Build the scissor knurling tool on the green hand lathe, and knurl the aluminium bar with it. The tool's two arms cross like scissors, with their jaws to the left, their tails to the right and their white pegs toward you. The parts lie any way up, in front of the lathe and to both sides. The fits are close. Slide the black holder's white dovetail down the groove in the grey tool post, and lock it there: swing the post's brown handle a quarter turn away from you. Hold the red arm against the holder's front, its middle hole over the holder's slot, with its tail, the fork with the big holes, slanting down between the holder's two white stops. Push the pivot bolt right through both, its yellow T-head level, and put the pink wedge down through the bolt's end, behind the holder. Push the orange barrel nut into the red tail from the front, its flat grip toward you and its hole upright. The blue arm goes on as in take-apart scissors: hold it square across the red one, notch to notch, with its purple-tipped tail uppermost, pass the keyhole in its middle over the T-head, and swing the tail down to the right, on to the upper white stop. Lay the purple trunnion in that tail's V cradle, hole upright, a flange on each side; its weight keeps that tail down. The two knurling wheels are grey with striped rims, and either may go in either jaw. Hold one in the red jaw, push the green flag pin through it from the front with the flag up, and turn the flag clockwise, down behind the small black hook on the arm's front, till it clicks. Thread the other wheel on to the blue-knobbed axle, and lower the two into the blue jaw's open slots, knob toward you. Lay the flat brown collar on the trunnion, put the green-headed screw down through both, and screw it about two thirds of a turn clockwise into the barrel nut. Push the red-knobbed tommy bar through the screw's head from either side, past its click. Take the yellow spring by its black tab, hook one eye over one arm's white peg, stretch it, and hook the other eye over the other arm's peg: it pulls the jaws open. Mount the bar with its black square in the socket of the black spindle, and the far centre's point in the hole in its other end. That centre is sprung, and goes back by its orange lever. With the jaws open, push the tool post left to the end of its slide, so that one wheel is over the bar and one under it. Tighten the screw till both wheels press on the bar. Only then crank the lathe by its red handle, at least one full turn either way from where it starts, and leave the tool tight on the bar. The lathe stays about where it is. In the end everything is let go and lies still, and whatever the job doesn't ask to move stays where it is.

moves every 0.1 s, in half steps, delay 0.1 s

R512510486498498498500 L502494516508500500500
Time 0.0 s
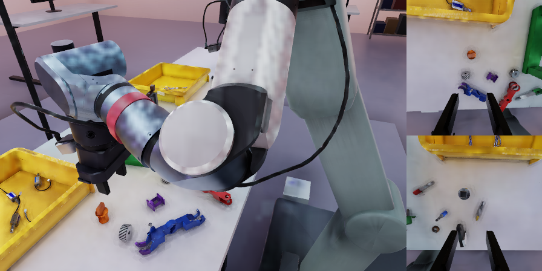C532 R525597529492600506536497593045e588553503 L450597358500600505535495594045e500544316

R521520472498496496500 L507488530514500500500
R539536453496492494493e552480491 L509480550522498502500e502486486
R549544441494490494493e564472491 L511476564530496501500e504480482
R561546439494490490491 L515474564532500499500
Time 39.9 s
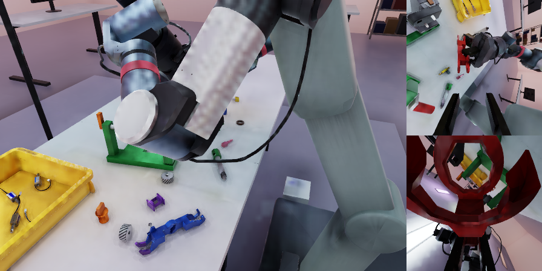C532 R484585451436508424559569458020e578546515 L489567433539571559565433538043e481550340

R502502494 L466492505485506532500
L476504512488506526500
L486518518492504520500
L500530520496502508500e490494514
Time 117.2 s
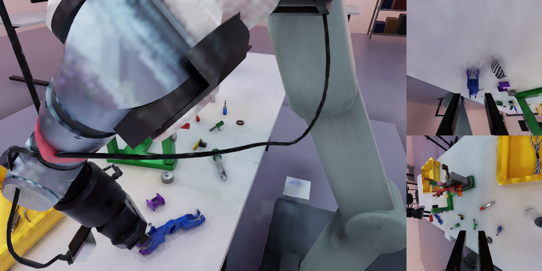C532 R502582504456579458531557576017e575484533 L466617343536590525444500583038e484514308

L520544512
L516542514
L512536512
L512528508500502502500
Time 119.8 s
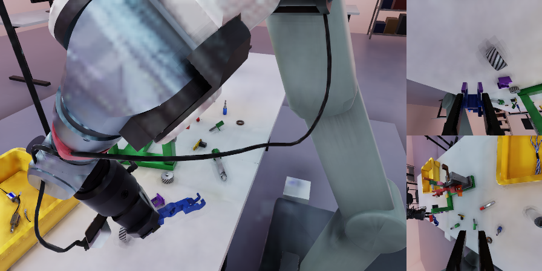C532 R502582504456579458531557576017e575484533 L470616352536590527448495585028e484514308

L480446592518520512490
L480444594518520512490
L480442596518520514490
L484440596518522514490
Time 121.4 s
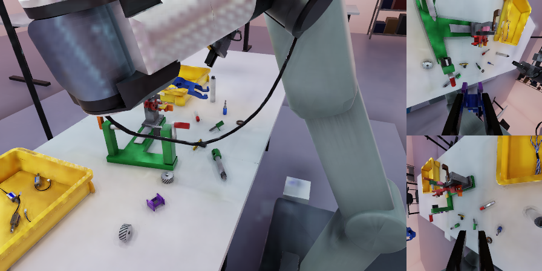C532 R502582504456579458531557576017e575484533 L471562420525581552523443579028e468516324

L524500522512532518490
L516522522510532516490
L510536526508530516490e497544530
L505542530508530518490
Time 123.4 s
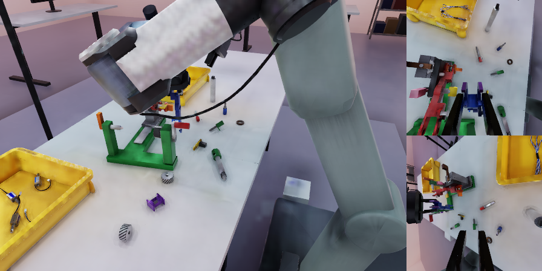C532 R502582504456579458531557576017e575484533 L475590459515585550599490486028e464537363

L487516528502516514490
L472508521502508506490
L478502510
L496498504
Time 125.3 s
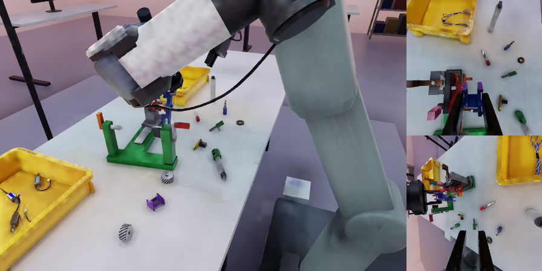C532 R502582504456579458531557576017e575484533 L468592466513585551597499477028e464537369

L494502498
L494502498
L494502500
L494500500
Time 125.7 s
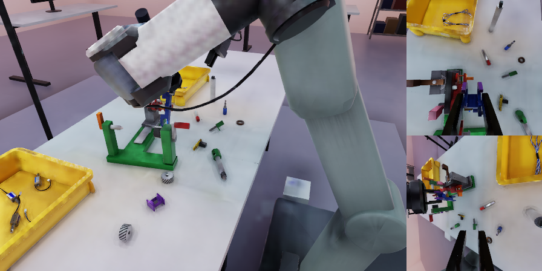C532 R502582504456579458531557576017e575484533 L467593466513585551597499477028e464537369

L496500500
L496500500
L494500500
L494500500
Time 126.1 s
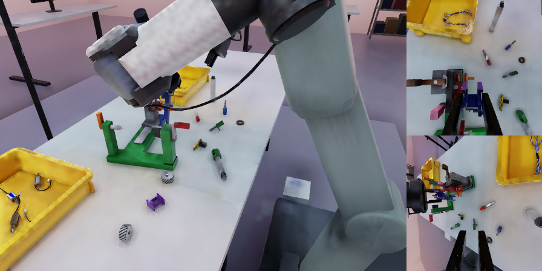C532 R502582504456579458531557576017e575484533 L467592466513585551597498477028e464537369

L492500500
L490500500
L492500500498498500490
L496502500
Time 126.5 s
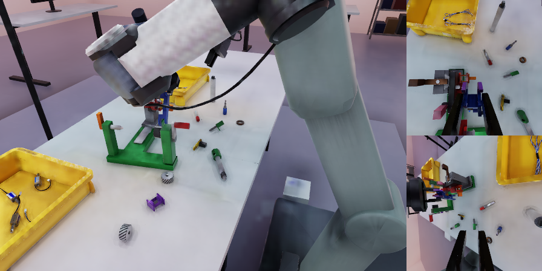C532 R502582504456579458531557576017e575484533 L466592466513585551597499477028e463537370

L496502500
L496500500
L494500500
L494500500
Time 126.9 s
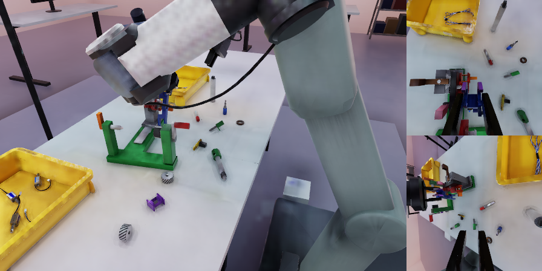C532 R502582504456579458531557576017e575484533 L465592466513586550597498477028e463536370

hold
L496502500
L496502500
L494500500
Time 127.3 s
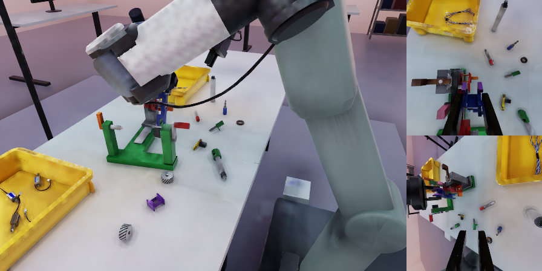C532 R502582504456579458531557576017e575484533 L464593466513586550597498477028e463536370

L494500500
L494500500
L496500500
L496502500
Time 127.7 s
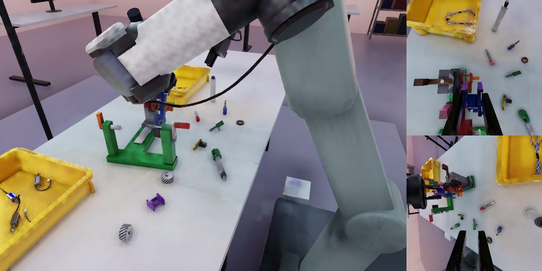C532 R502582504456579458531557576017e575484533 L463592467513586550597498477028e463536371

L494502500
L494500502
L494500500
L494500500
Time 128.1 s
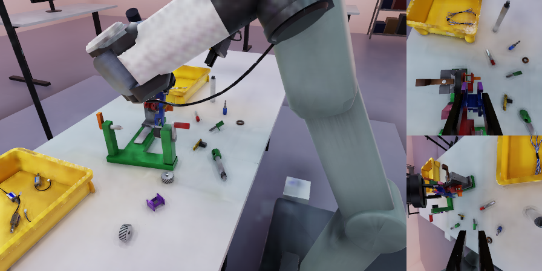C532 R502582504456579458531557576017e575484533 L462592467513586550597498477028e463536371

hold
L496502500
L496502500
L496500500
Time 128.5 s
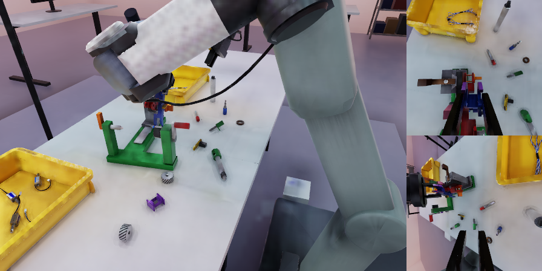C532 R502582504456579458531557576017e575484533 L461592467513586550597498477028e463536371

L494500500
L494500500
hold
L496502500
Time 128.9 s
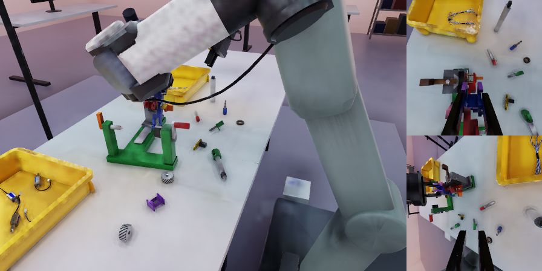C532 R502582504456579458531557576017e575484533 L460592467513586550597498477028e463535372

L496502500
L494500500
L494500500
L494500500
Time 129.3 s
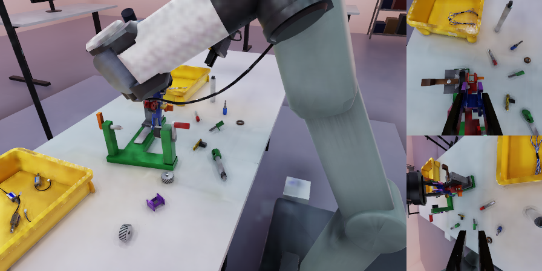C532 R502582504456579458531557576017e575484533 L460592467513586550597498477028e463535372

hold
L496502500
L494502500
L496500500
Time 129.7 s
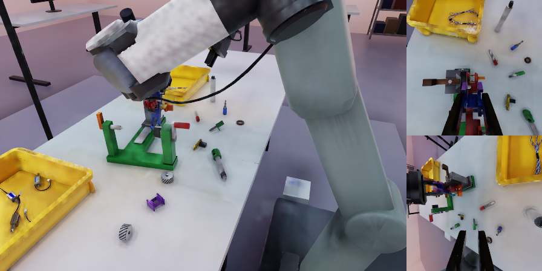C532 R502582504456579458531557576017e575484533 L459592468514585550597498477028e463535373

L496500500
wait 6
L498504502492498504490
L498506504484498504490
L498506506480500504490
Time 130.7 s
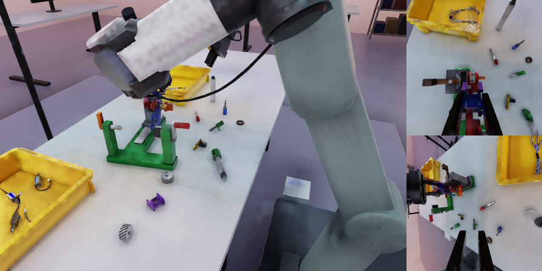C532 R502582504456579458531557576017e575484533 L459593468512588547598498478028e463534375

L498506506482500504490
L498504504490502504490
L498504502490500504490
L498504502486500504490
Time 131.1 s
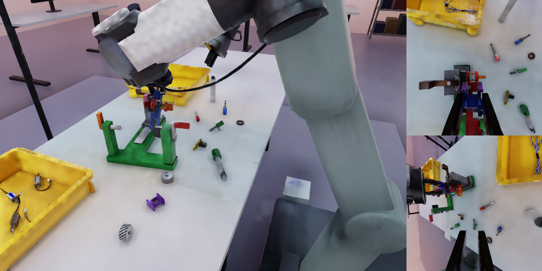C532 R502582504456579458531557576017e575484533 L459594469511592537598497478028e463531382

L498504504486500504490
L498504504488500502490
L498504502490500502490
L498504502490500504490
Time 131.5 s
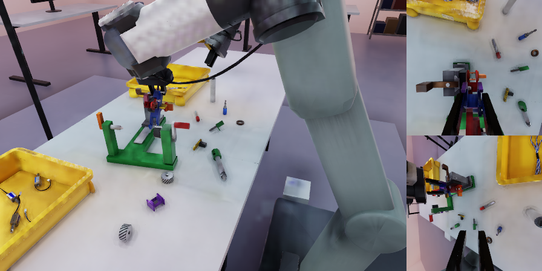C532 R502582504456579458531557576017e575484533 L459595470509596528598497478028e464529388

L498504502492500504490
L498504502492500502490
L498504502490500502490
L498504502490500504490
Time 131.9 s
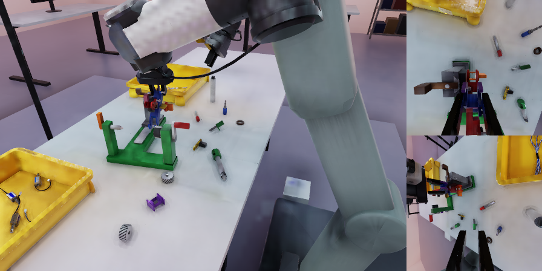C532 R502582504456579458531557576017e575484533 L459595470508597522598497479028e466528393

L498504502490500504490
L498504502490500502490
L498504502490500502490
L498504502490500502490
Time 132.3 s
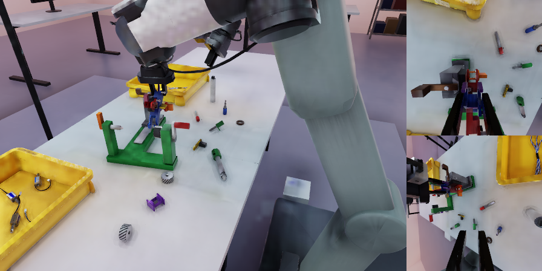C532 R502582504456579458531557576017e575484533 L460596470506599514598497479028e468526398

L498504500490500502490
L496502500
hold
hold
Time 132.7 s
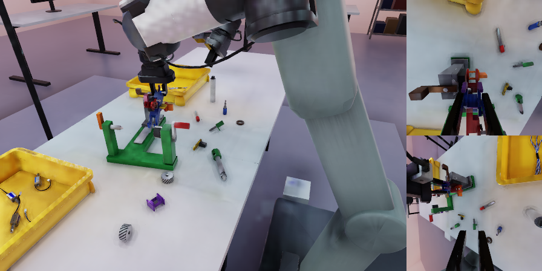C532 R502582504456579458531557576017e575484533 L460597471505599509598497479028e470525402

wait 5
L496500498500500502514
L496500498500500502505
L498502498
hold
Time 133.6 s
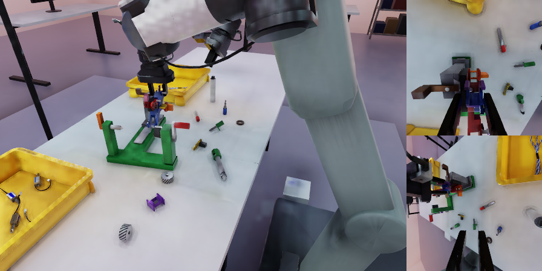C532 R502582504456579458531557576017e575484533 L459596471505599509598497479034e470525402

hold
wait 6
L498478498
L498454494
L501450468506494502500
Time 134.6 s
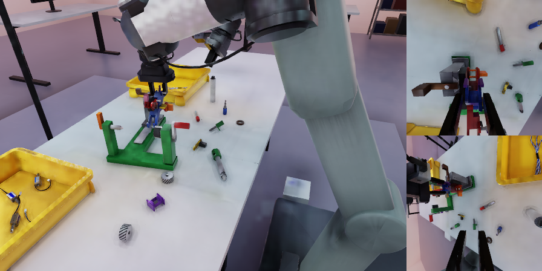C532 R502582504456579458531557576017e575484533 L459594470505599509598497479033e468524400

L505460440512486504500
L506470408514480504504
L510470396516478506500
L510470390516478506506
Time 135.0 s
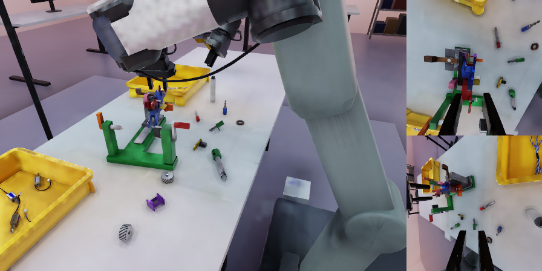C532 R502582504456579458531557576017e575484533 L461585457500598519600501491035e460525381

L510470390516478506500
L510476390518476506500
L512480388518474506500
L512498386516474506500e541498357
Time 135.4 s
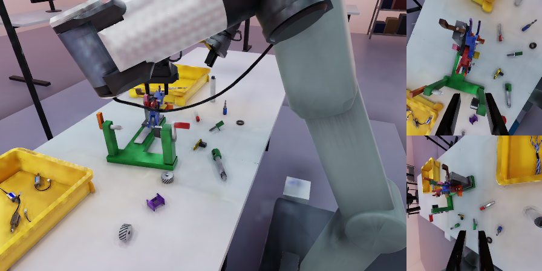C532 R502582504456579458531557576017e575484533 L464579434492595531599505510039e459525351

L512512388518474506500e559492355
L514536390518472504505
L512552392516472506505
L516568398514474504500
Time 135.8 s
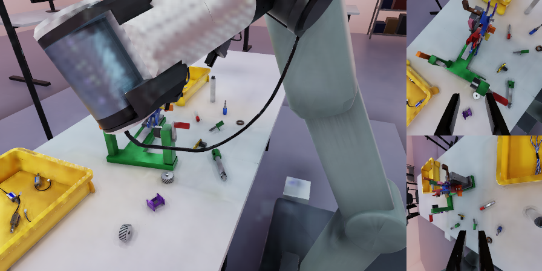C532 R502582504456579458531557576017e575484533 L466583413479588543595507531043e472522323

L518576404512476502500
L518580406512476502500
L516580406512476502500
L516582406512476502500
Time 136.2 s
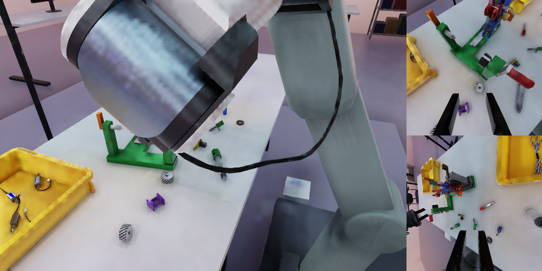C532 R502582504456579458531557576017e575484533 L468597395467581549587506549044e489517306

L516580408514474504500e619524462
L516576412514474502500e636536472
L516574412514474502500
L509556432510480502500
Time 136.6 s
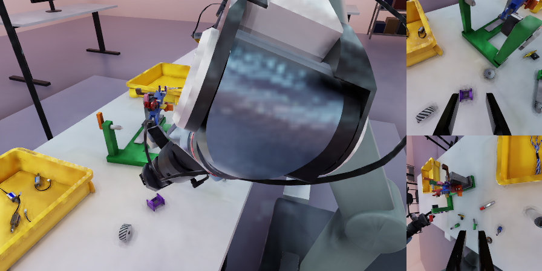C532 R502582504456579458531557576017e575484533 L470612378457573552578501563044e512522299

L509544448506484500500
L500520476504492502500
L500508490
hold
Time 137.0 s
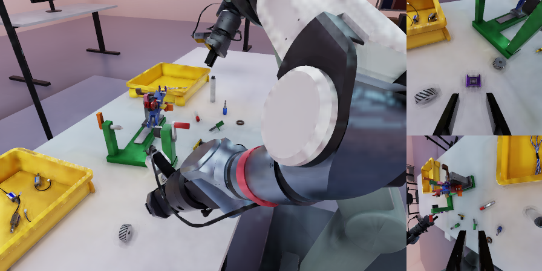C532 R502582504456579458531557576017e575484533 L472619369452571552572499569044e528527300

hold
hold
L488514510498498502500
L480528520496498504500
L477532528498498504500
